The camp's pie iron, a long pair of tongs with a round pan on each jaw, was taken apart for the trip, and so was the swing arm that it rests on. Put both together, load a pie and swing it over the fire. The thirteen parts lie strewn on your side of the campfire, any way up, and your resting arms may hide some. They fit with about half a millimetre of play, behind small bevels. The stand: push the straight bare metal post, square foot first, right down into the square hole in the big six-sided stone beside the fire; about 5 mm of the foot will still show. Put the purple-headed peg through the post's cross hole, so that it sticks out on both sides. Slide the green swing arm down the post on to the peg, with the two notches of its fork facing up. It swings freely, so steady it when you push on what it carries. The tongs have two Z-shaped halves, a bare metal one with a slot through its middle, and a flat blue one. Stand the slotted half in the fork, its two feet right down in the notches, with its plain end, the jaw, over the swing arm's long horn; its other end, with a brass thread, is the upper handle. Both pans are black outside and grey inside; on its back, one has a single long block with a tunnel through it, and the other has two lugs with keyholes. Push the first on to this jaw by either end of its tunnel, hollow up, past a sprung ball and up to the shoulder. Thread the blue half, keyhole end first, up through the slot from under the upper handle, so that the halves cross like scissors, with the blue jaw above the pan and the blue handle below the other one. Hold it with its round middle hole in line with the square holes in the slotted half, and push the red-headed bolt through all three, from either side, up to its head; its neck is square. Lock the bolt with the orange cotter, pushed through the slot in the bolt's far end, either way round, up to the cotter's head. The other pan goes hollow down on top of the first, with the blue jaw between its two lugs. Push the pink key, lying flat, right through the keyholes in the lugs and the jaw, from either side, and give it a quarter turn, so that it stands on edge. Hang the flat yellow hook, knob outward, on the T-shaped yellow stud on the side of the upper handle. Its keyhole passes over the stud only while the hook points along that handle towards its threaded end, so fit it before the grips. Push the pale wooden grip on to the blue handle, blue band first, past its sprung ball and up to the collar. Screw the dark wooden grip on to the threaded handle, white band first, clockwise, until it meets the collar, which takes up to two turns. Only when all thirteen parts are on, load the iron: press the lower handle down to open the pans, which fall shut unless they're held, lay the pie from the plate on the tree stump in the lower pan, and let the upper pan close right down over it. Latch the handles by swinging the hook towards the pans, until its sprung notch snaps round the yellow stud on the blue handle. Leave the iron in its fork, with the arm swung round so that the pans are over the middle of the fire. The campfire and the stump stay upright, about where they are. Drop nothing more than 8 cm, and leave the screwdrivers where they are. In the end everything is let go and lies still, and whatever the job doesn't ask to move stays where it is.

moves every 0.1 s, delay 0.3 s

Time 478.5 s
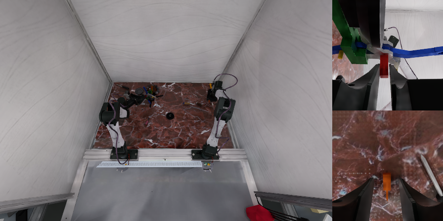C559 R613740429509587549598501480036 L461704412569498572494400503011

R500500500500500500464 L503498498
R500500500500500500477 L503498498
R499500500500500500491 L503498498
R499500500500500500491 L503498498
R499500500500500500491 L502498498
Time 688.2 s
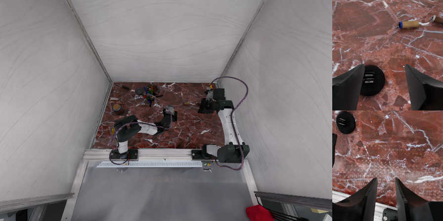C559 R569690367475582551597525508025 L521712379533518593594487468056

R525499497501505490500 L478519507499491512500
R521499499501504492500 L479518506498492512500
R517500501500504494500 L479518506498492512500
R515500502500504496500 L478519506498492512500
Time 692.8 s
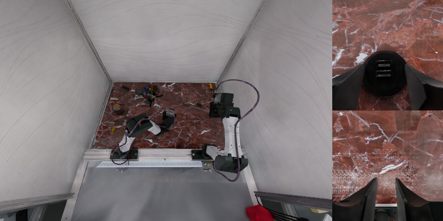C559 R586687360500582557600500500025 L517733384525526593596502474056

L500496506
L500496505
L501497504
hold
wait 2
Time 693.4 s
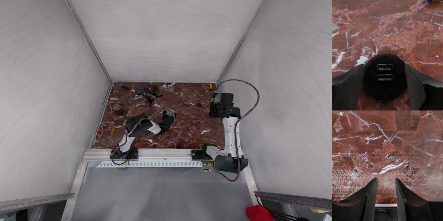C559 R586687360500582557600500500025 L517732386524525594597501474056

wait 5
L499502499499499501500
L498503499
L498503499
L498502499
L498502499
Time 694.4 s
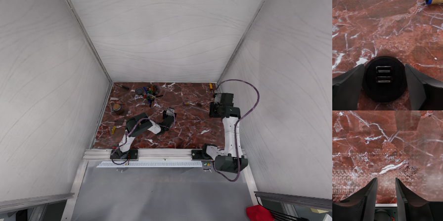C559 R587687360501582557600500500025 L517732386525525594597500475056

L498502499
hold
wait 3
L499500500499499501460
L499500500499499500460
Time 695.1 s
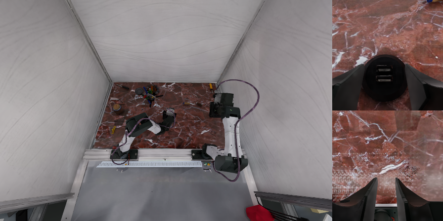C559 R587687360501582557600500500025 L517733386524526593597500475056

L499500500500499500460
L500498501500500500478
L500498501500500500478
L500498500500500500478
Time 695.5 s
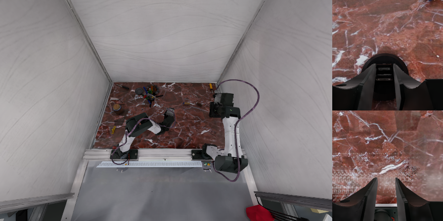C559 R587687360501582558600500500025 L517733386524527593597500475023

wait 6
L500487501501500501490
L500476501502501501490
L493471497501501503490
L486467494501501504490
L477451492502502501490
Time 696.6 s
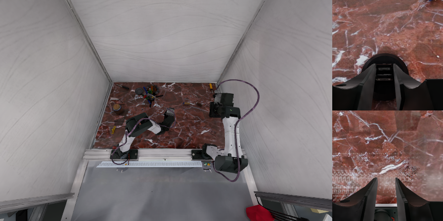C559 R587687360501582558600500500025 L517733386523527593597501476023

L469439490503503499490
L459435489503505497490
L454435488504506496490
L451444486503507497490
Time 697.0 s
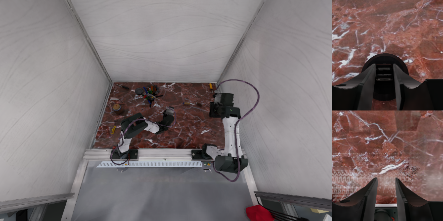C559 R587687360501582558600500500025 L512727384522531592597506475023

L451452484502508499490
L453456483501509500490
L453458482501510500490
L463461485502510500490
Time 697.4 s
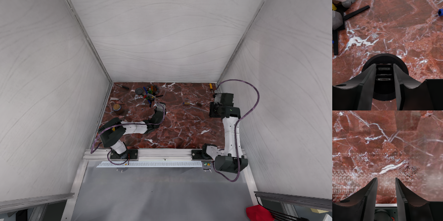C559 R586687360501582557600500500025 L497708380524528593597503474023

L473466487503510500490
L482471490503510500490
L486472491503510500490
L476462492504510499490
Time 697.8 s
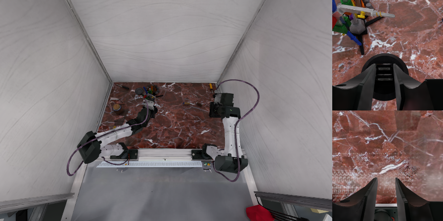C559 R586687360501582557600500500025 L481693377527526593596500472023

L466450493505510498490
L467450507506511497490
L475456520506513498490
L495473520505514499490
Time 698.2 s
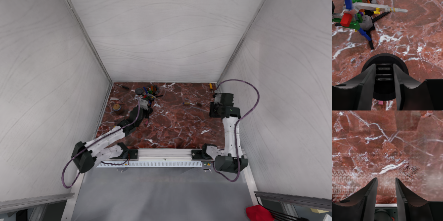C559 R586687360501582557600500500025 L471689374530530590595502468023

L505482526505516500490
L508480531508516499490
L506469540512516497490
L502462538515512496490
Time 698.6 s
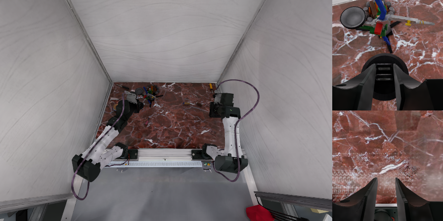C559 R586687360501582557600500500025 L457681379529531591595500469023

L504458540517513496490
L505457542518514497490
L500458550518513497490
L501462540518511498490
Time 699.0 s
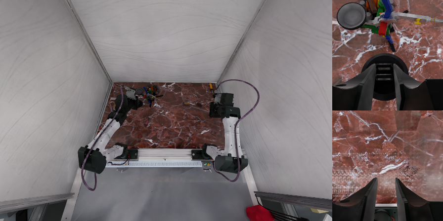C559 R586687360501582557600500500025 L454685388535537586593497464023

L501464539517511499490
L501463540517512499490
L497461549518513499490
L498464540517510499490
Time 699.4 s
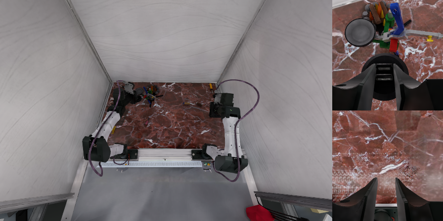C559 R586687360501582557600500500025 L451684398539535585592495460023

L498471538516510499490
L500474536516511498490
L499474542516512498490
L498474534516509499490
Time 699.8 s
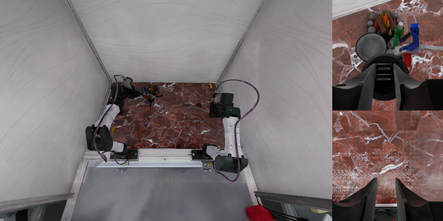C559 R586687360501582557600500500025 L447683409542533584590494457023

L502480523515509500490
L507482513514509500490
L508484512514509500490
L506489512513508500490
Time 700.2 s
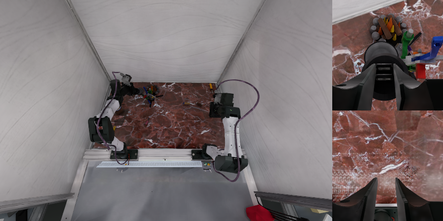C559 R586687360501582557600500500025 L444686418545533583589491455023

L504492511511507500490
L503493509511507500490
L504494508511506500490
L505493507511506501490
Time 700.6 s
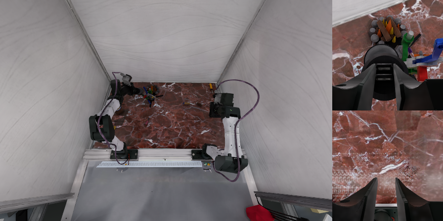C559 R586687360501582557600500500025 L445688420547531582588491453023

L506495507510506501490
L506496508510506501490
L506494507511506501490
L506493506511506501490
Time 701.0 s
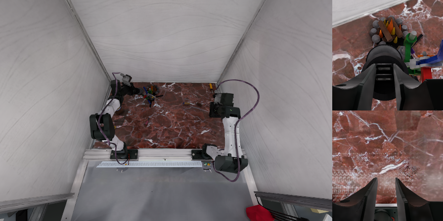C559 R586687360501582557600500500025 L444689421547530583588491453023

L506490504511506501490
L506488505511506501490
L506488504510506501490
L506489504510506501490
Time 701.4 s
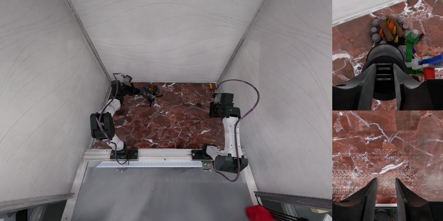C559 R586687360501582557600500500025 L444691422547530583588491453023

L505489504509506501490
L504490504508504500490
L502490504507503500490
L500491504505501500490
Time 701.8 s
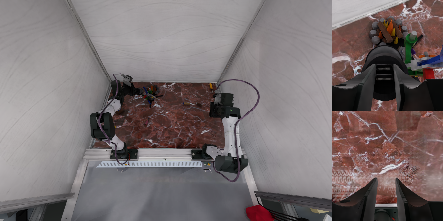C559 R586687360501582557600500500025 L445690422549528582587493450023

L499493503504500500490
L498496502
L499499501
hold
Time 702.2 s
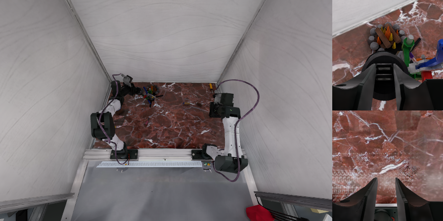C559 R586687360501582557600500500025 L446688422553524582585496447023

L499502500
L499502499
L499502499
L499502499
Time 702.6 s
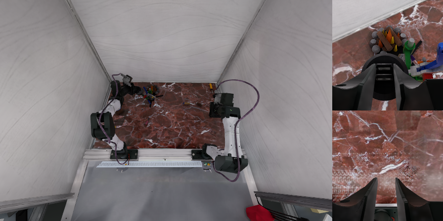C559 R586687360501582557600500500025 L446687423553522582585497447023

L499502499
L499502500
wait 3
L504503503499499499490
L507505506499499497490
L507506506499499497490
L508506508
L507502508
L507499508503500498490
L507499509504500498490
L507498509505500499490
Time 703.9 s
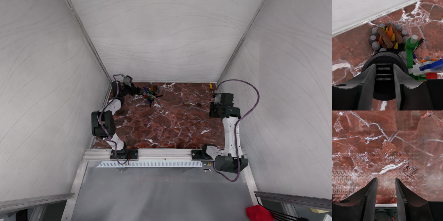C559 R586687360501582557600500500025 L445691424551524582585494448023

L507499509505501499490
L507498507504501499490
L507496505504501499490
L508495503503501499490
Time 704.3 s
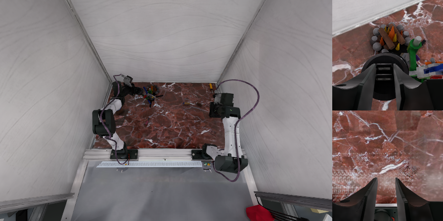C559 R586687360501582557600500500025 L445693426551523583586494449023

L508493502503501499490
L507494502503501499490
L507494502503501499490
L506495502
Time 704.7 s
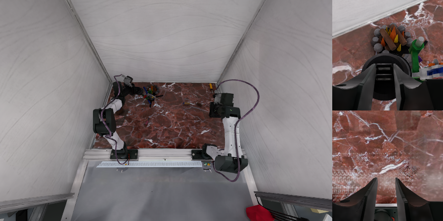C559 R586687360501582557600500500025 L445694427551522583586494449023

L504497501
hold
hold
hold
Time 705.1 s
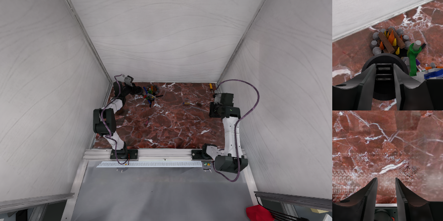C559 R586687360501582557600500500025 L447692428552520583585495448023

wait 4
L501503500
L502506500
L503509500
L503508500499501500490
L503504500
